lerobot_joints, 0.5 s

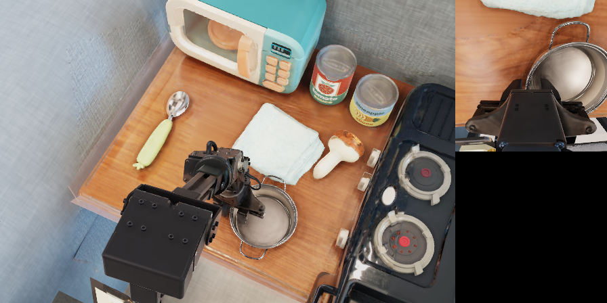R joints 6 16 37 -8 38 13, 263 15 22, -2 -10 -100, -1 -100 10, 24. Camera -16 -98 888, 38 17 -91, 41 -91 0
{"j1.pos": 6.2, "j2.pos": 15.7, "j3.pos": 36.8, "j4.pos": -7.5, "j5.pos": 38.4, "j6.pos": 12.7, "grip.pos": 45}

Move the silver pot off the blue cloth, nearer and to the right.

{"j1.pos": 6.1, "j2.pos": 7.3, "j3.pos": 34.7, "j4.pos": -6.4, "j5.pos": 48.4, "j6.pos": 10.8, "grip.pos": 100}
